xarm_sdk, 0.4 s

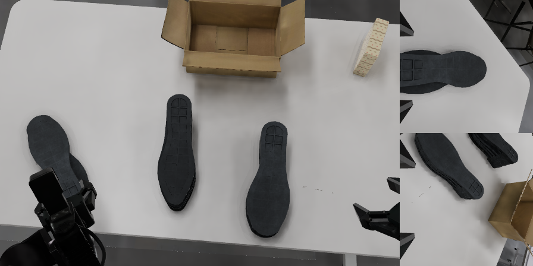R 417 -285 172, 50 49 -71, 70 -71 0, 79. L 348 321 86, 57 42 -71, 59 -81 0, 79. Camera 142 6 1094, 36 5 -93, 15 -99 0
right.set_servo_cartesian([416.6, -284.9, 171.5, -179.7, -44.9, 44.2])
right.set_gripper_position(631)
left.set_servo_cartesian([348.0, 321.4, 86.4, -179.7, -45.1, 35.9])
left.set_gripper_position(627)

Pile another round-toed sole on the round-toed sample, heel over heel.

right.set_servo_cartesian([416.7, -284.9, 171.6, -179.7, -44.9, 44.1])
right.set_gripper_position(634)
left.set_servo_cartesian([357.5, 327.1, 72.4, -179.9, -45.4, 36.5])
left.set_gripper_position(638)
